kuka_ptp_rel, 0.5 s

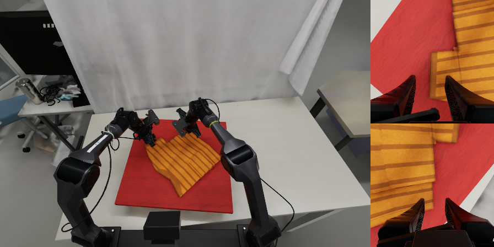R joints 27 129 -120 9 67 -105, 460 -32 152, 23 27 -93, 72 59 36, 33. L joints -18 110 -88 -10 55 45, 415 128 156, 27 -23 -94, -84 -53 -11, 46. Camera -100 -50 889, 63 1 -78, -1 -100 -3

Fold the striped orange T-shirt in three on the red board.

R: PTP_REL {A1 0.17, A2 1.04, A3 0.50, A4 0.06, A5 -1.52, A6 -0.09}
R: GRIP(32.9)
L: PTP_REL {A1 -0.30, A2 0.91, A3 0.98, A4 -0.13, A5 -1.90, A6 0.05}
L: GRIP(45.8)
